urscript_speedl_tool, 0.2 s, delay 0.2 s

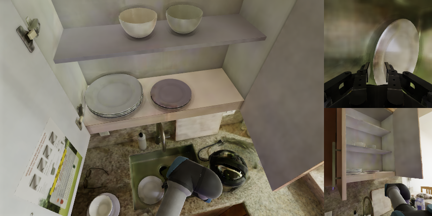R 29 1416 417, -64 76 -11, -75 -65 -13, 27. Camera 1455, 0 76 65, 100 0 0

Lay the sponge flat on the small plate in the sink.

speedl(in_tool([0.001, 0.020, -0.109, 0.00, -0.01, 0.01]), a=5)
rq_move(69)
